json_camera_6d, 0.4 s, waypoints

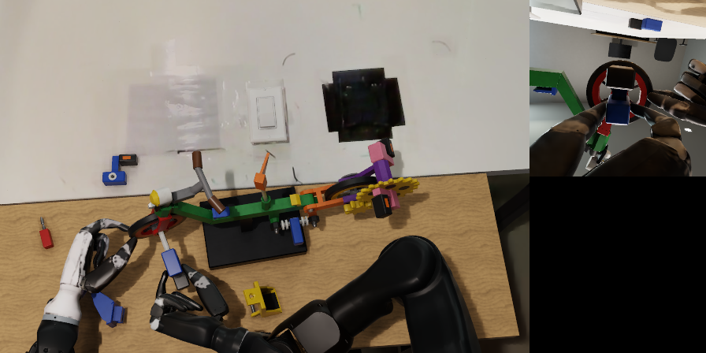R -137 145 1019, -32 -84 45, -93 36 1, 22, tips 15 89 169, 14 129 188, 6 91 124, -8 97 116, -31 110 118. L -208 90 1029, 90 -41 17, -44 -85 29, 11, tips -11 102 161, -12 140 168, -3 110 116, 11 112 111, 35 114 109. Camera 1118, 0 -35 -94
{"right": {"position": [-0.137, 0.145, 1.019], "rotation": [0.169, 0.414, 0.895, -0.934, 0.358, 0.010], "gripper": 0.022, "thumb": [0.015, 0.089, 0.169], "index": [0.014, 0.129, 0.188], "middle": [0.006, 0.091, 0.124], "ring": [-0.008, 0.097, 0.116], "little": [-0.031, 0.110, 0.118]}, "left": {"position": [-0.208, 0.090, 1.029], "rotation": [-0.027, 0.333, 0.943, -0.439, -0.851, 0.288], "gripper": 0.011, "thumb": [-0.011, 0.102, 0.161], "index": [-0.012, 0.140, 0.168], "middle": [-0.003, 0.110, 0.116], "ring": [0.011, 0.112, 0.111], "little": [0.035, 0.114, 0.109]}}

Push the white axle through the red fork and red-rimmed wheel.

{"right": {"position": [-0.139, 0.143, 1.021], "rotation": [0.143, 0.424, 0.894, -0.934, 0.357, -0.020], "gripper": 0.000, "thumb": [0.015, 0.089, 0.169], "index": [0.014, 0.128, 0.188], "middle": [0.006, 0.091, 0.124], "ring": [-0.008, 0.097, 0.116], "little": [-0.031, 0.110, 0.118]}, "left": {"position": [-0.207, 0.090, 1.028], "rotation": [-0.025, 0.328, 0.944, -0.433, -0.855, 0.285], "gripper": 0.000, "thumb": [-0.011, 0.101, 0.162], "index": [-0.012, 0.140, 0.168], "middle": [-0.003, 0.110, 0.116], "ring": [0.011, 0.112, 0.111], "little": [0.035, 0.114, 0.109]}}
